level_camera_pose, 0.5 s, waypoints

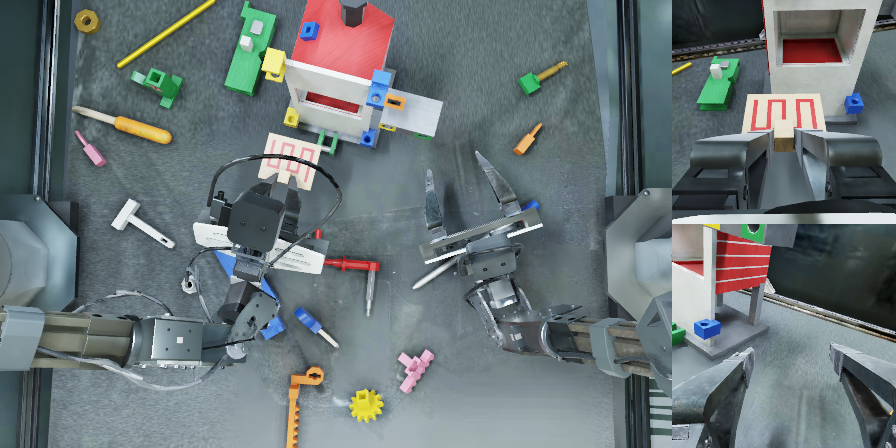R 149 636 122, -32 0 95, 92 -24 31, 58. L -74 613 101, 22 46 86, 97 2 -26, 13. Camera 719, -1 100 8, 100 1 0
R537659280468500595592476531058 L481653275522546586597502474013

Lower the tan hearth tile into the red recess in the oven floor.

R523654277422490562557448563060 L492648280523544586596501474000
